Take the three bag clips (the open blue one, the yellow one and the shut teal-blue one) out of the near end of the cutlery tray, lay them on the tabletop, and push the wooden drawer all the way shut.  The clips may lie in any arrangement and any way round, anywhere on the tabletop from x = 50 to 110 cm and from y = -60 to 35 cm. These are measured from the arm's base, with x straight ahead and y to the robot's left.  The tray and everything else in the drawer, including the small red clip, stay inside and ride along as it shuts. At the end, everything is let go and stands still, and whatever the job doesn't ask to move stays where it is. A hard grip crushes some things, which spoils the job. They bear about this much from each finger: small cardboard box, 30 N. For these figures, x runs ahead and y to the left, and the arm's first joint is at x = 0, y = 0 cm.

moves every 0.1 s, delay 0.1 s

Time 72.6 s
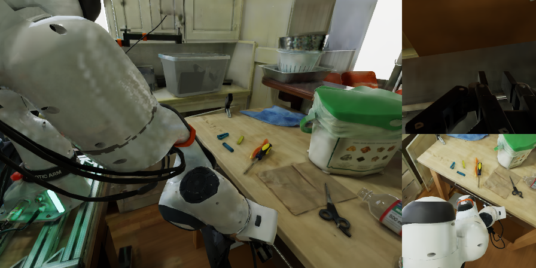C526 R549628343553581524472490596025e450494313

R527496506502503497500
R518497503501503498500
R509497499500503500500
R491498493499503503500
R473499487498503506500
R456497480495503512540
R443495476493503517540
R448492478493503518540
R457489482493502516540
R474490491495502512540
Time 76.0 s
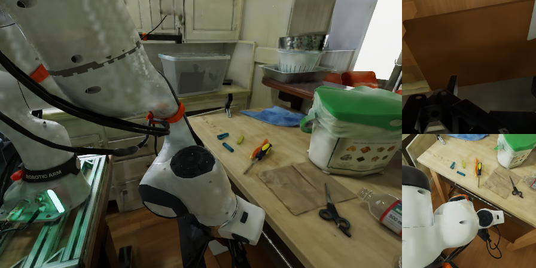C526 R530625335535592515477493597088e446477323

done
